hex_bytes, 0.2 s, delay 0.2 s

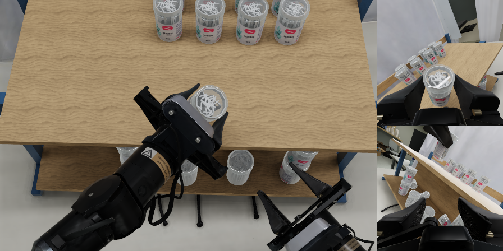R 152 740 269, -59 3 81, 69 -50 52, 65. L 27 611 345, 53 27 81, 70 40 -59, 50. Camera 989, 0 89 46, 100 0 0

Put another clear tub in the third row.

75D88681D6F475296857D81978D8EB90377D69EE67
